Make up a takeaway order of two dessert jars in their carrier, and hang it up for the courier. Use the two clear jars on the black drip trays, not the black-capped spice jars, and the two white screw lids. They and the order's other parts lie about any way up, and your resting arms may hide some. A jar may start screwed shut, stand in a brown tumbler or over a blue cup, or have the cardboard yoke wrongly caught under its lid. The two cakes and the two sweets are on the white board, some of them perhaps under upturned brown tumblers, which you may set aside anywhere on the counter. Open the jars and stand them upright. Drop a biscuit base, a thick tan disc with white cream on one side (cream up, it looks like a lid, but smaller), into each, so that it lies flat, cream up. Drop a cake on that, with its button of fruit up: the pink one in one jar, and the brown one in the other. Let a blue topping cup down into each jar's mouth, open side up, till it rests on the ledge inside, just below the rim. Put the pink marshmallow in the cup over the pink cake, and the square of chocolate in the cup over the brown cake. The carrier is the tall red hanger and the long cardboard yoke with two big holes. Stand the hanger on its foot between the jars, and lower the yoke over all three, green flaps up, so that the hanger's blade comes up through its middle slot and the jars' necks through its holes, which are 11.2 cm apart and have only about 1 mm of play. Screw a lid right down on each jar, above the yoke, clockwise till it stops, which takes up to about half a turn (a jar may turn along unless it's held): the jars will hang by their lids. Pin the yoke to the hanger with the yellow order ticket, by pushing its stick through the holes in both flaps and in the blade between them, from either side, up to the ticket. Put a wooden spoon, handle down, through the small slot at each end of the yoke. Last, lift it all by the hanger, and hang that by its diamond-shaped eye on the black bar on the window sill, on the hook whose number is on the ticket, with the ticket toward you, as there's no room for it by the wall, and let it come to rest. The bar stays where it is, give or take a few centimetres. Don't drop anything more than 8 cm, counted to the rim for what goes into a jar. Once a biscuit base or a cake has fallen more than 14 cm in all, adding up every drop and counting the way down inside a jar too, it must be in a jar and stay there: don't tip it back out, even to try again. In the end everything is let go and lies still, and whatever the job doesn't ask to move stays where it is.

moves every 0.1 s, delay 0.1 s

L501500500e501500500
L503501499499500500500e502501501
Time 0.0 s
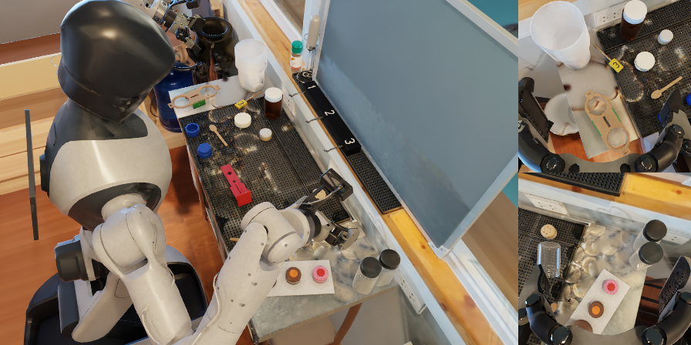C552 R548706379565558548560500420121e468722303 L455703552581559500499501400121e350717528

L506503498498501499500e504502502
L510504497497502499500e507504503
L513506495496502499500e510504504
L516506494496502499500e511505505
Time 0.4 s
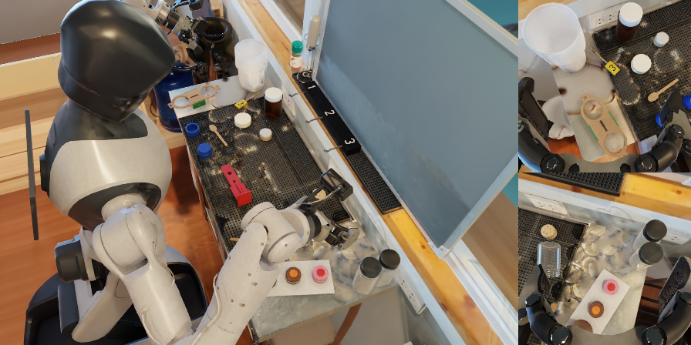C552 R548706379565558548560500420121e468722303 L458705551581558497497498400121e352718529

L519507492495503499500e514505506
L521507490495503500500e516505507
L524508488495503500500e518504507
L526508486495504500500e519503507
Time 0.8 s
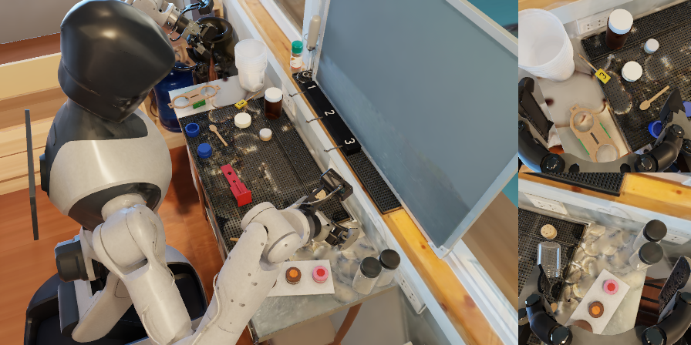C552 R548706379565558548560500420121e468722303 L466708547581557490494491401121e357720531

L527508484495505500500e520503508
L529508483495505501500e522501508
L530508482496505501500e523500508
L530508481497505502500e523499508
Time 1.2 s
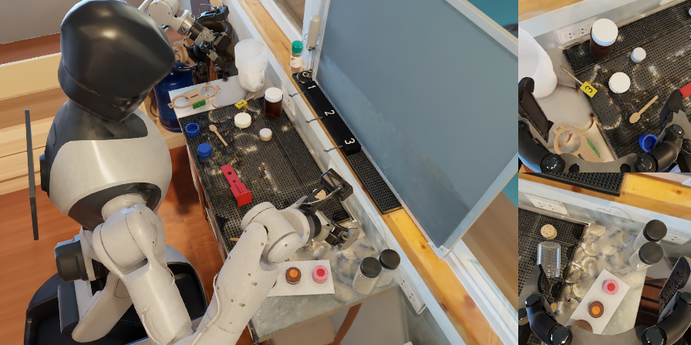C552 R548706379565558548560500420121e468722303 L477712541580557480487484402121e366721534

L529508480497505502500e524497508
L528508480498505503500e523495508
L527509480499504504500e523492508
L527509481501504504500e523490508
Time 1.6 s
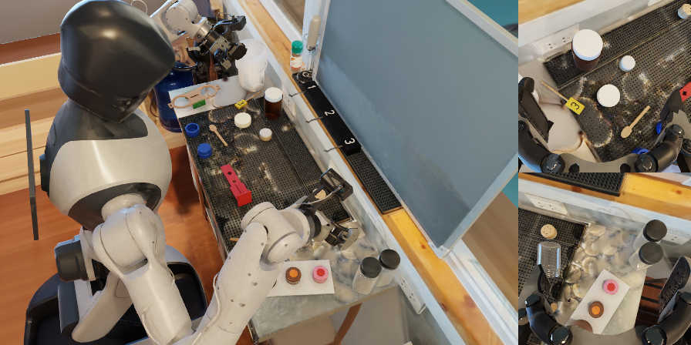C552 R548706379565558548560500420121e468722303 L489716532576559472481479404121e375719537

L525510483502504504500e522489507
L523510485502503504500e521488506
L521510488503502504500e519486506
L519510491504501505500e518484506
